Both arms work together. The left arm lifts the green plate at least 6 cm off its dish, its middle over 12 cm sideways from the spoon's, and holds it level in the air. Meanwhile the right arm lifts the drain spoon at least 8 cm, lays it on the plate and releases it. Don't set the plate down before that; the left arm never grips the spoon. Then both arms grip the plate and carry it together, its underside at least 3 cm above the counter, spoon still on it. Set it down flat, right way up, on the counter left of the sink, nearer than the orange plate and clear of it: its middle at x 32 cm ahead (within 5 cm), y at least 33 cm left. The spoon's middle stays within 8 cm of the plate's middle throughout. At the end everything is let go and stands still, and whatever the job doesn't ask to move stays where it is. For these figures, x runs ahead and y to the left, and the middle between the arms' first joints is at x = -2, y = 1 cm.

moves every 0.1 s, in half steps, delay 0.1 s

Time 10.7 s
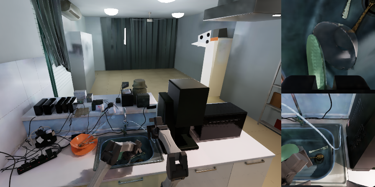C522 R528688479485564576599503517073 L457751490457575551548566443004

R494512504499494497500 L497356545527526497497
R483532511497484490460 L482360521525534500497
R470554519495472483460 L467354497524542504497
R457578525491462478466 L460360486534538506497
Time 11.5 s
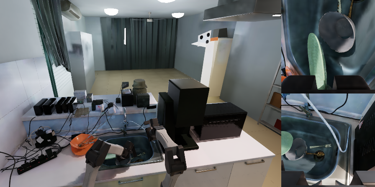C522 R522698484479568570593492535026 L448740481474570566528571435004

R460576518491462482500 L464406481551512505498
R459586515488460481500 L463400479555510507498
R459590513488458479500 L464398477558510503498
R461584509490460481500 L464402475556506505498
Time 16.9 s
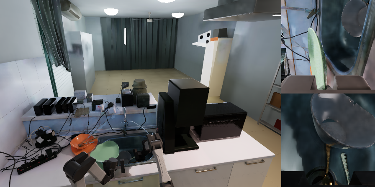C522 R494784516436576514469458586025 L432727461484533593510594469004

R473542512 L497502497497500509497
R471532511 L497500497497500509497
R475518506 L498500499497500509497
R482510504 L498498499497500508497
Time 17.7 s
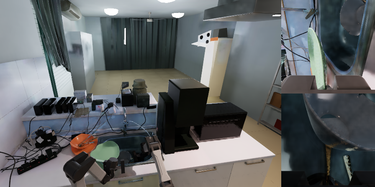C522 R491792518435575515470457585025 L432727461484534593506594467004

R491506495
R493504495
R495506496498504499474
R498504499499502497474
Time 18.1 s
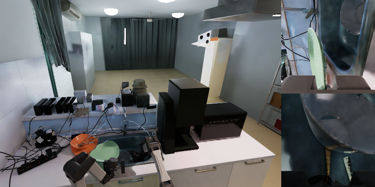C522 R491792517436575514472460587013 L432727461483533593505594467004

R499502504503502499487
R509504503501506496495
R523504508501518496495
R535502514501528496495
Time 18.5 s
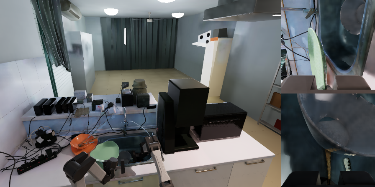C522 R490792518435574515473459587005 L432727461483533593505594467004

R552500520501542496495
R565498521497552497495
R572494523498556495495
R582492525496558492495
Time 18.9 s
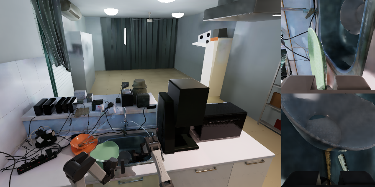C522 R491791521435572526488457590005 L432727461483533593505594467004

R581480524497550490495
R573468521499542491495
R559446525505530493495
R543424530508522494495
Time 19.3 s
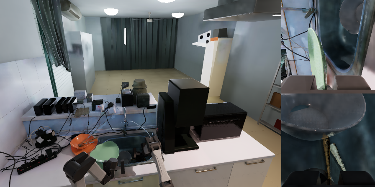C522 R496791524442573536503457590005 L432727460483534593505594467004

R529402533513518498496
R521382537517518500496
R517372519513526498496
R514372503512536496496
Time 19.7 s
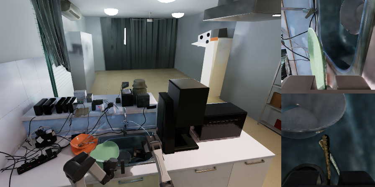C522 R499782527446572544510454588005 L432727461483533593505594467004

R514376484506548494496
R504380470503552492496
R505408474502542494496
R511412468499540497496
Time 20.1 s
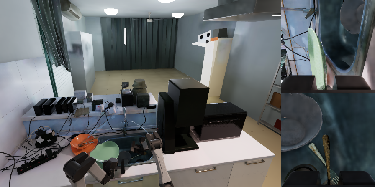C522 R497769525455572554523451584005 L432727461483533593505594467004

R523416457492540497496
R527428452490536499496
R519420447487526502496
R505418438485516507496
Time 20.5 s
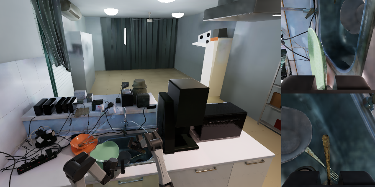C522 R496758523463571560536451579005 L432727461483533593505594467004

R501416424480510510496
R506440434481508506496
R503440431480502510496
R499442425476498513496
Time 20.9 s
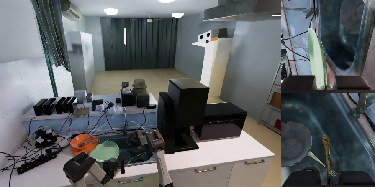C522 R494746518462570560542455579005 L432727461483533593505594467004

R492434414473494516496
R491438423478494515496
R485434421479494518496
R482434417476492519496
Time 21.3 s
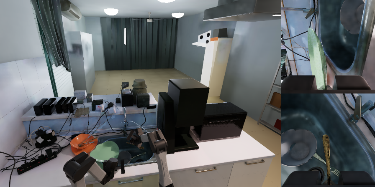C522 R492737513457571556545463581005 L432727461483533593505594467004

R479430408474490520496
R484440420478492515496
R476432424478494514496
R468428427477494511496
